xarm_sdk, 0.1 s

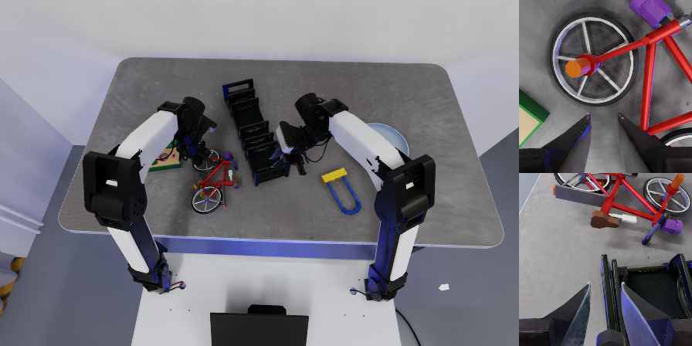R 324 -10 140, -16 64 -75, 97 25 1, 22. L 351 230 83, 7 -1 -100, -58 -81 -4, 20. Camera -87 15 852, 46 2 -89, 3 -100 -1
right.set_servo_cartesian([323.6, -10.2, 139.8, 178.9, -41.3, 105.3])
right.set_gripper_position(230)
left.set_servo_cartesian([351.0, 229.7, 82.8, -177.8, -3.6, -35.7])
left.set_gripper_position(210)

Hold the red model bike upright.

right.set_servo_cartesian([284.7, -4.8, 173.6, 180.0, -54.2, 100.2])
right.set_gripper_position(218)
left.set_servo_cartesian([333.8, 194.5, 72.3, -179.2, 12.4, -37.7])
left.set_gripper_position(217)
